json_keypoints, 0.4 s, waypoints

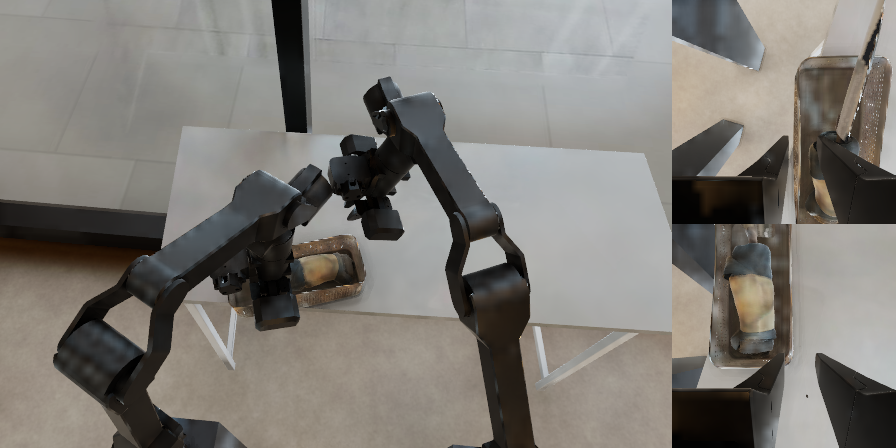R 412 4 144, -12 41 -91, 95 30 1, 21. L 267 127 134, -3 14 -99, 96 30 1, 20. Camera -49 0 919, 49 3 -87, 9 -100 1
{"right": {"points": [426.3, -45.2, 252.4, 392.3, -2.6, 143.5, 431.8, 9.9, 143.9]}, "left": {"points": [270.7, 109.7, 252.5, 285.9, 132.8, 134.0, 247.4, 120.9, 133.6]}}

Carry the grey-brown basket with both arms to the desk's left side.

{"right": {"points": [422.2, -14.7, 184.2, 382.6, 25.2, 76.2, 421.7, 38.1, 74.5]}, "left": {"points": [273.8, 116.8, 189.6, 289.1, 138.3, 70.6, 249.4, 125.4, 70.6]}}
